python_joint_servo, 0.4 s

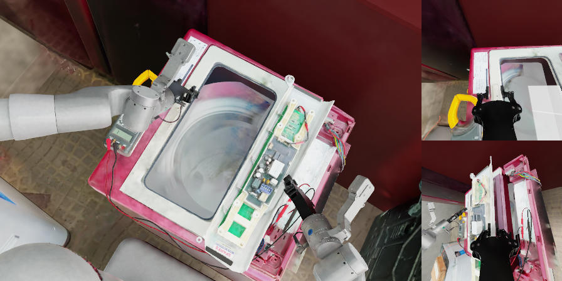R joints 10 59 -18 -110 124 35 -30, 470 -180 97, 57 56 -60, -2 -72 -69, 14. L joints -73 39 93 -90 -115 19 53, 580 173 39, 64 0 -77, 0 -100 0, 35. Camera 180 -137 1134, 26 16 -95, 49 -87 -1
right.servo_j([0.169, 1.023, -0.312, -1.921, 2.162, 0.607, -0.518])
right.gripper.move(0.014)
left.servo_j([-1.277, 0.673, 1.617, -1.562, -2.012, 0.325, 0.918])
left.gripper.move(0.035)

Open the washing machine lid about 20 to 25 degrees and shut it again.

right.servo_j([0.172, 1.034, -0.293, -1.921, 2.173, 0.615, -0.497])
right.gripper.move(0.000)
left.servo_j([-1.257, 0.654, 1.628, -1.528, -1.991, 0.312, 0.893])
